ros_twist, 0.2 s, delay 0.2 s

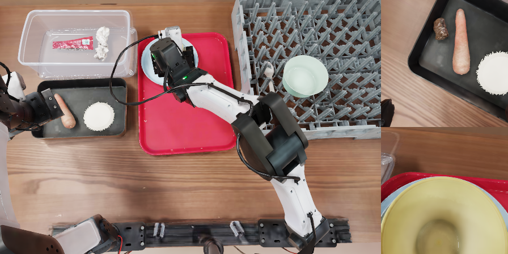R 524 78 77, 81 14 -57, 16 -99 0, 73. L 291 401 171, 31 18 -93, 47 -88 -1, 96. Camera 63 31 783, 30 -1 -95, -2 -100 0

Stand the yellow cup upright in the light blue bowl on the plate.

right_twist: {linear: {x: 0.003, y: 0.006, z: 0.006}, angular: {x: 0.00, y: 0.02, z: 0.00}}
right_gripper: {position: 0.038}
left_twist: {linear: {x: 0.000, y: 0.000, z: 0.000}, angular: {x: 0.00, y: 0.00, z: 0.00}}
left_gripper: {position: 0.097}
